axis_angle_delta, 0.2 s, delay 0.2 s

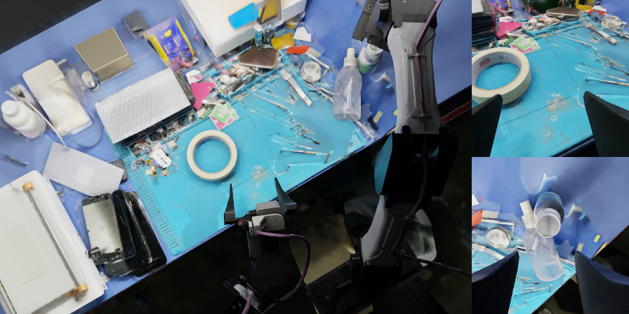R 369 -480 147, 20 -28 -94, -81 -58 -1, 59. L 261 -138 65, 92 -39 -1, -39 -92 -1, 86. Camera 111 -7 1306, 17 -10 -98, -51 -86 0

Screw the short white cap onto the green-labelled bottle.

right position: -0.2 -0.4 0.4; rotation: -0.98 0.19 -0.03 1.2
left position: 0.0 0.0 0.0; rotation: 0.22 0.05 0.97 0.1; gripper: 8.7
